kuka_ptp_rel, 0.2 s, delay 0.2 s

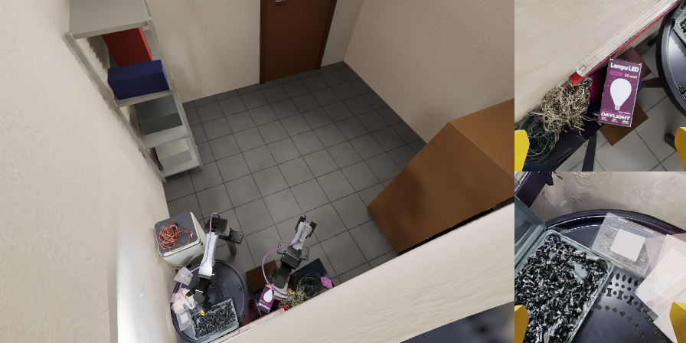R joints 3 98 69 -19 15 21, 459 -251 137, 67 -22 -71, -38 -92 -7, 93. L joints -16 79 98 -83 -7 -13, 281 172 297, 46 0 -89, -1 -100 0, 93. Camera 448 92 1635, -52 -13 -85, -24 97 0

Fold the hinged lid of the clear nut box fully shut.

R: PTP_REL {A1 0.10, A2 0.14, A3 0.17, A4 -0.30, A5 -0.15, A6 -0.09}
R: GRIP(92.9)
